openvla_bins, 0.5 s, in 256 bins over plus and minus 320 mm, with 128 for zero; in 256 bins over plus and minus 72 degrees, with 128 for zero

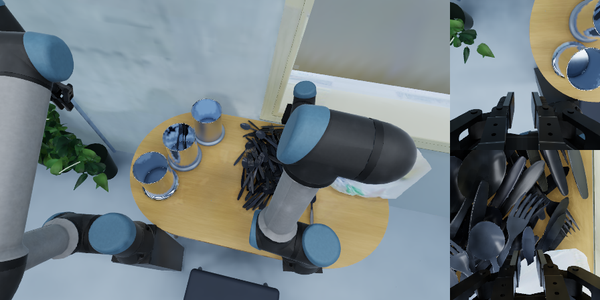R 347 -56 1071, 25 53 81, 39 -82 42, 18. L -450 -129 674, -1 50 87, 97 21 -11, 20. Camera 975, 1 -48 -88

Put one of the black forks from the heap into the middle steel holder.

128 129 130 128 128 128 55 128 128 128 128 128 128 59
